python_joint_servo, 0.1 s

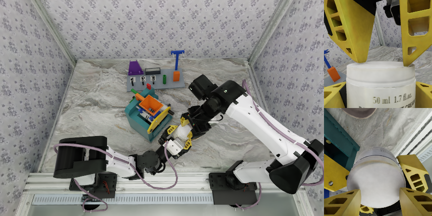R joints 38 78 77 -79 -25 106, 158 -95 223, -12 43 -89, -92 -39 -6, 39. L joints -84 99 27 74 -39 16, 156 -79 185, 72 -69 3, -66 -71 -24, 62. Camera -112 -3 855, 50 1 -86, 0 -100 -1
right.servo_j([0.659, 1.355, 1.350, -1.379, -0.433, 1.847])
right.gripper.move(0.039)
left.servo_j([-1.471, 1.734, 0.480, 1.300, -0.686, 0.278])
left.gripper.move(0.062)

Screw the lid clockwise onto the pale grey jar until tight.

right.servo_j([0.655, 1.360, 1.374, -1.401, -0.444, 1.826])
right.gripper.move(0.079)
left.servo_j([-1.466, 1.736, 0.476, 1.319, -0.666, 0.280])
left.gripper.move(0.057)
